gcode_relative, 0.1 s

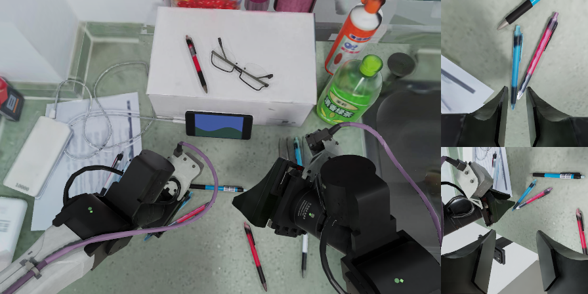R 310 -59 209, 47 61 -64, 0 -73 -69, 51. L 304 103 66, 32 -29 -90, -59 -81 5, 22. Camera 220 -15 760, 31 2 -95, 8 -100 0

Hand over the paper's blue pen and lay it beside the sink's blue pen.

T1 G91 G1 X0.0 Y0.0 Z1.0 A0.0 B0.0 C0.0 S51.4
T2 G91 G1 X0.7 Y0.2 Z-1.6 A0.5 B0.0 C-0.3 S23.1
